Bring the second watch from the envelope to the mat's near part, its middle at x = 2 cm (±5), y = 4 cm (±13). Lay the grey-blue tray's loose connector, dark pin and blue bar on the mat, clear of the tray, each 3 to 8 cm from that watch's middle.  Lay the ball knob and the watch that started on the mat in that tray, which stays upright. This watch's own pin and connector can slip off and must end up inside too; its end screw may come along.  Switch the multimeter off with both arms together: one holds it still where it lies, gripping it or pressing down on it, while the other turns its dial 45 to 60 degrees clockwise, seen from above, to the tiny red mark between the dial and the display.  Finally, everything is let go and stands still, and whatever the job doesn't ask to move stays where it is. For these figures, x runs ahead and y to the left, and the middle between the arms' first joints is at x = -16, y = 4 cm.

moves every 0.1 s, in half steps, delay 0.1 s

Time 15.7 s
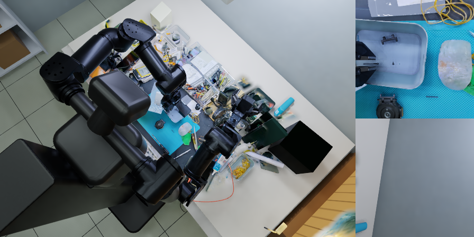C573 R581750358557528577581499441107e496748253 L480803356490599491428486432010e439697393

L498516498e492526495
L496518494
L498516496
L498516498
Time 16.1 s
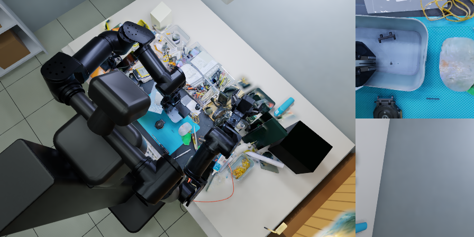C573 R581750358557528577581499441107e496748253 L480806356490599491428486432010e438700393

L496516496
L498510498
L500504498
hold
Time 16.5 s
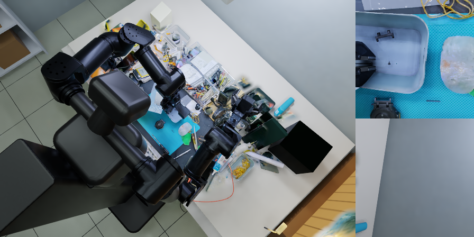C573 R581750358557528577581499441107e496748253 L479808356490599490428486432010e438701392

hold
L500502498500500500491
L500502500500500500491
hold
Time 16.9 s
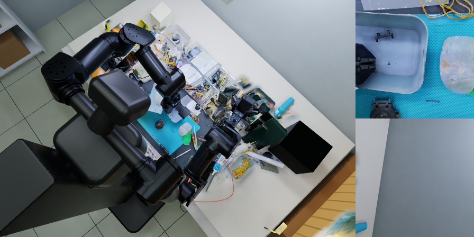C573 R581750358557528577581499441107e496748253 L480808355490599490428486432003e438701392

hold
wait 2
L500486502
L502470502
L508456507
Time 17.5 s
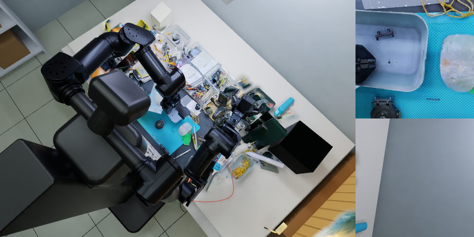C573 R581750358557528577581499441107e496748253 L479807355489599490428486432002e438701392

L511450509
L509448509
L509448509
L510468507
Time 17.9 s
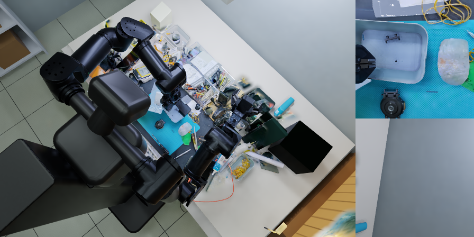C573 R581750358557528577581499441107e496748253 L480798356489599490428486432002e438696395

L508486505
L500496502
L500496502
L500496502
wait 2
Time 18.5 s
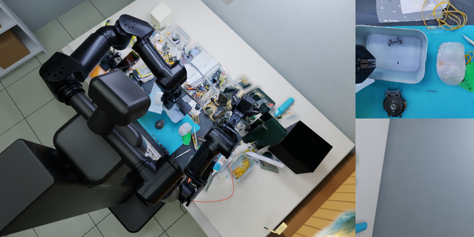C573 R581750358557528577581499441107e496748253 L481795357490599491428486432002e438694395

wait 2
L502500478
L503502456502498498499
L507504432504496496499
L505504422502496496499
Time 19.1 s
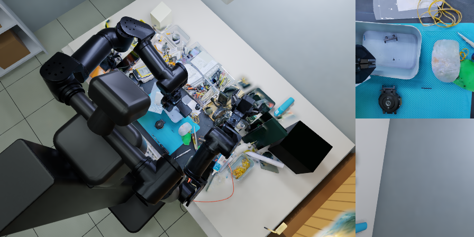C573 R581750358557528577581499441107e496748253 L481795352491599493429489430002e439697393

L504504438500498496499
L504504440500496496499e524514474
L505504432502494496499e532510466
L505504456
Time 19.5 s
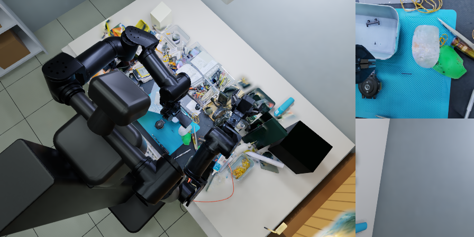C573 R581750358557528577581499441107e496748253 L482795339495600494431492428002e443703388

L503510458502498498499
L504512448504496498499
L501518432502496498499e529516458
L502522438502496496499e527514460
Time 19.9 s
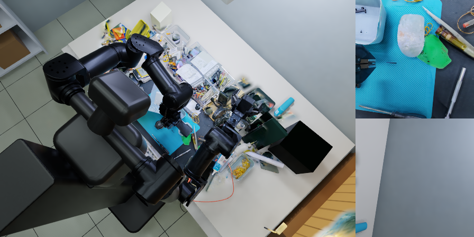C573 R581750358557528577581499441107e496748253 L483796329497600496433495426002e447706382

L500516470
L500520476502498500499
L502528474504498498499
L496528468
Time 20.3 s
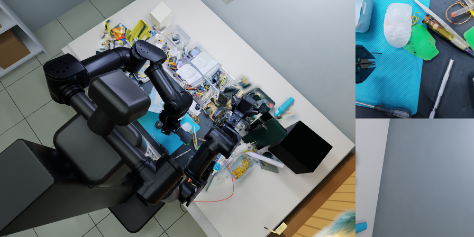C573 R581750358557528577581499441107e496748253 L484800323499600499434499425002e450709376

L494518470
L497516480496496500499
L501518490e493516489
L498520496
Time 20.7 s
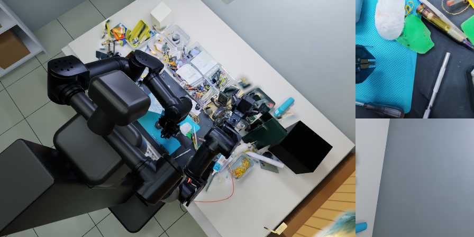C573 R581750358557528577581499441107e496748253 L484804319500600500435499424002e446719371

L496518496
L498518496
L496518494502498500499e487524483
L497516490
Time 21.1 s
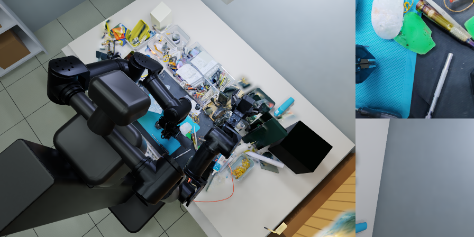C573 R581750358557528577581499441107e496748253 L484807320500600500435500424002e445721370

L497510490
L499504492
L500502496
L500502496e504494502
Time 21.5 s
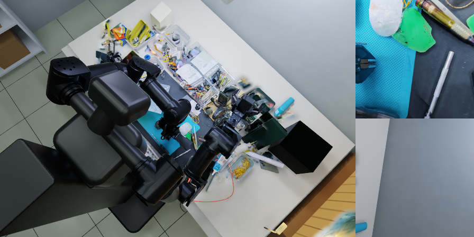C573 R581750358557528577581499441107e496748253 L484809319500600500436500423002e443725368

L498502496e506494502
hold
hold
hold
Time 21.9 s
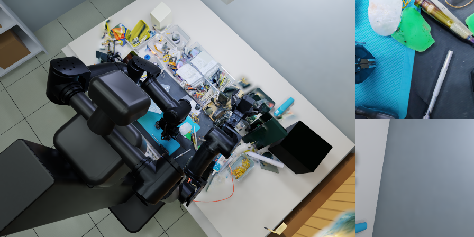C573 R581750358557528577581499441107e496748253 L484809318500600500436500423002e443724368

hold
hold
L500500500500500500536
L500500500500500500536
L500496500500500500527
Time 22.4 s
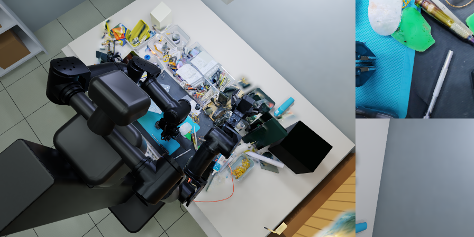C573 R581750358557528577581499441107e496748253 L484809318500600500436500423019e443725368

L500492500500500500509
L502476502500490500500
L504460502500478500500e500486522
L505462512498468500500e498476536
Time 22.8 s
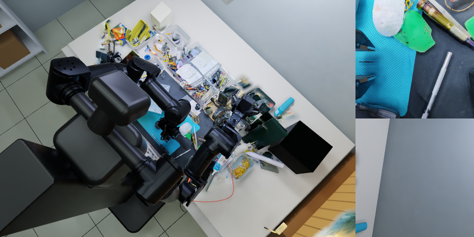C573 R581750358557528577581499441107e496748253 L483805317499600500440499420036e443725368

L510468535502464498500
L507474539502462498500
L509478537502462500500
L509482539500462500500
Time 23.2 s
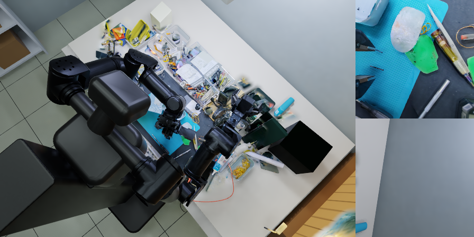C573 R581750358557528577581499441107e496748253 L484799322499600500463500407036e439722375

L509484541500460498500
L507486541500460498500e471486538
L505490536498462500500e475484536
L509492543502462500500
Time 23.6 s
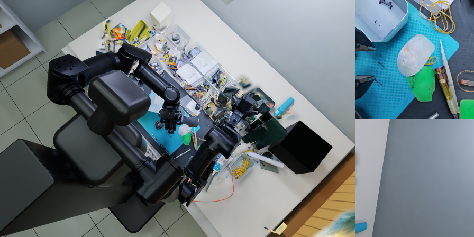C573 R581750358557528577581499441107e496748253 L486797329500600499492499400036e433722381

L507496543502462500500
L507496539500462498500
L505498538500460498500e472488526
L505498536498460500500e476484526
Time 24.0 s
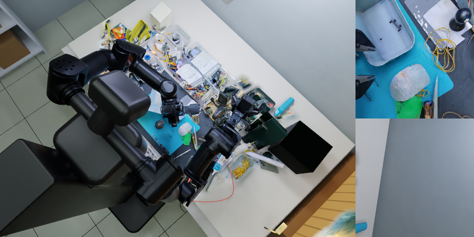C573 R581750358557528577581499441107e496748253 L487796338500600500520500402036e427721385

L507496543500464500500
L509496543502462500500
L507496539500460500500
L503498520498478498500e489488515
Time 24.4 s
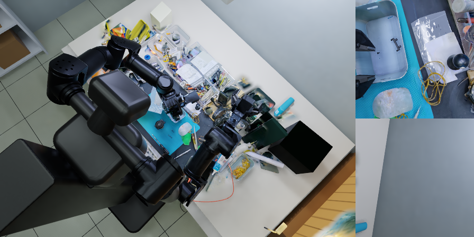C573 R581750358557528577581499441107e496748253 L489796346499600501547501412036e423720389

L503498520500482498500e493482518
L504496526502478500500
L504496528500478500500
L503496514500488500500
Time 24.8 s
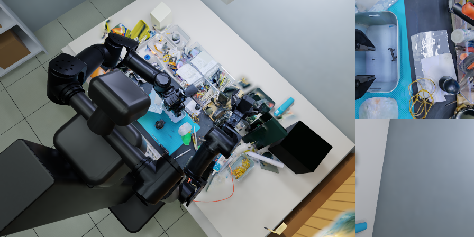C573 R581750358557528577581499441107e496748253 L490796350500600500561500421036e420719391

L503498510500488500500
L503498512500486500500e501482512
L503500514500486500500e501478516
L505498520502486498500
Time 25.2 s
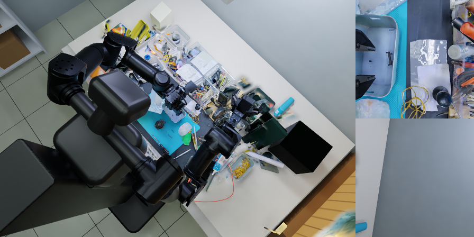C573 R581750358557528577581499441107e496748253 L490797353499600500569500428036e419718392

L503498518500486498500
L501498510500490500500
hold
Le506488506
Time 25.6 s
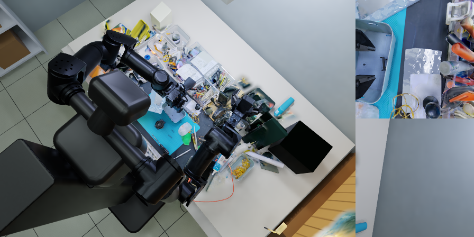C573 R581750358557528577581499441107e496748253 L490797356499600501575501433036e419717393

L502496498e506488506
L504494500
hold
hold
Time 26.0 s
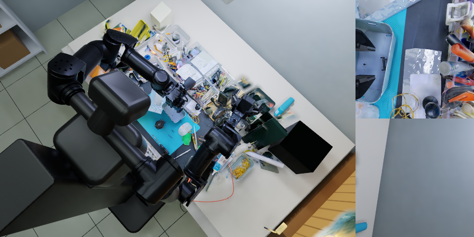C573 R581750358557528577581499441107e496748253 L491797356499600501575501434036e419716394

hold
hold
hold
hold
hold
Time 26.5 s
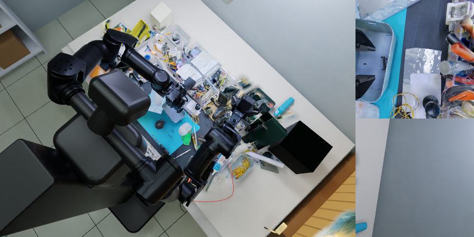C573 R581750358557528577581499441107e496748253 L491796355499600500575501434036e419716394

L500516500
L500530500
L496538502
L496536500
L496530500
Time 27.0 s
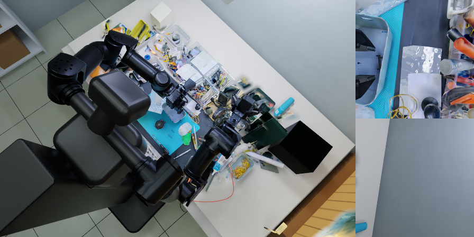C573 R581750358557528577581499441107e496748253 L491801355500600500575500434036e420717393

L496518500
L496516502e504496502
L498518500e506494502
L498518504
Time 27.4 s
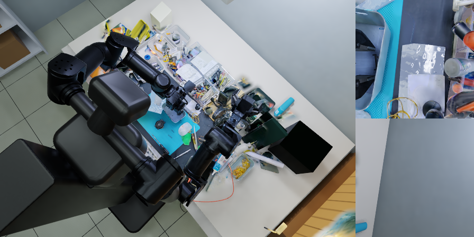C573 R581750358557528577581499441107e496748253 L491805355500600500575500434036e421717392

L500516504
L500516504
L498516502
L496512500
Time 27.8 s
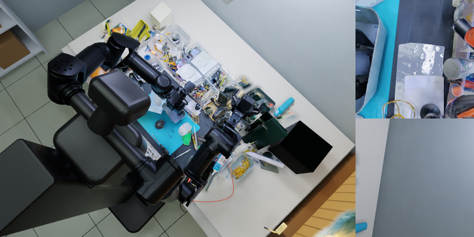C573 R581750358557528577581499441107e496748253 L491808355500600500575500434036e422717391

L496506500
L496502500
L498502500
L498504500
L496504500
L498502500
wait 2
L498502500498500500483
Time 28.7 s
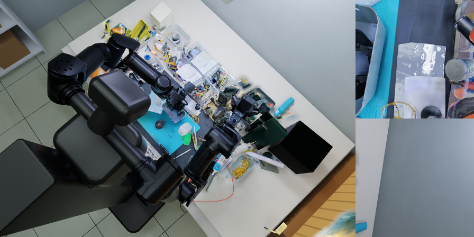C573 R581750358557528577581499441107e496748253 L491809355500600500575500434036e422718391

L498502500498500500483
L498500502500500500488
L498500502500500500494
L498500502500500500494
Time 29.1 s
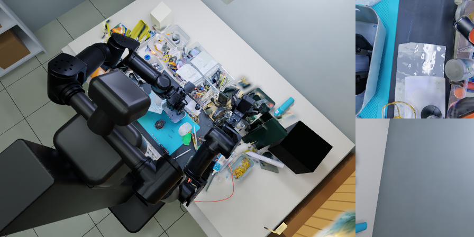C573 R581750358557528577581499441107e496748253 L491809355500600500575500433026e422718391

L498500502500500500494
L498484502500500500504
L498468502
L506454502
L510448503
L508446503
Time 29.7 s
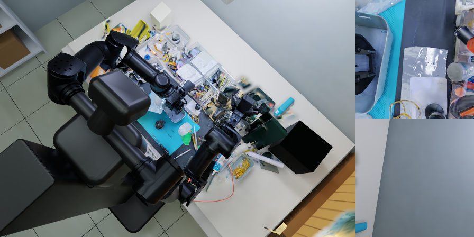C573 R581750358557528577581499441107e496748253 L489803355499600500575501433026e421716393

L508446505
L510466505
L510484505
L504494502
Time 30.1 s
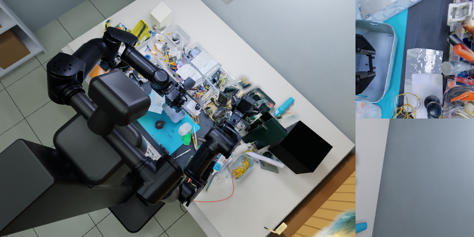C573 R581750358557528577581499441107e496748253 L490796355499600500575500433026e420714395

L504494502
L504494502
L506494502
L504496502
L502498502
hold
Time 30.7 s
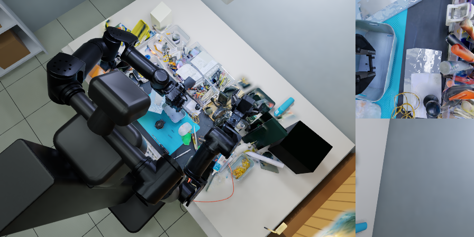C573 R581750358557528577581499441107e496748253 L490795355500600500575500433026e420714395

hold
R486514499488492501464 L493500479
R472528500476484502464 L487500457500502500500
R468526502472480500472 L476504434
R470522502474480500491e558480474 L471504424498506500500
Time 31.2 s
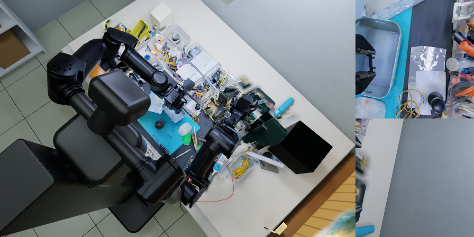C573 R577755357550538578585495447076e499746251 L489795351500600501575500434026e420715394

R480514501482486499500e548482477 L476504438e513504493
R480518499480486499500 L478504440e519500493
R468528502474480502500 L478502438
R464528503470478502500 L475506432500506500500
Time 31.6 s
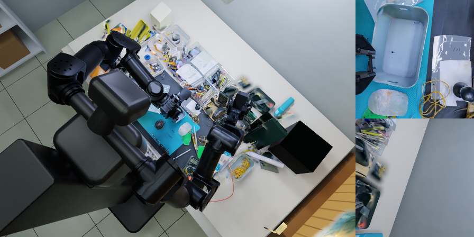C573 R571760357541552575591488459071e508743247 L485795339501600500574500433026e421717392

R468526502470478500500 L475510432498506502500
R466526504472478500500 L476512440
R468528502470478500500 L480512444e525504484
R466530502470478502500 L479514450500504502500e527498488
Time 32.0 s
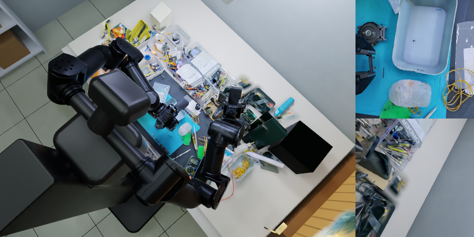C573 R564767356528568568596483477071e518738249 L481797328500600500573500432026e423720388

R470528502470478502500 L485510459502506500500
R470528502470478500500 L487512463
R470528504470478500500 L485512461
R468528504470478502500 L484516465e517504485
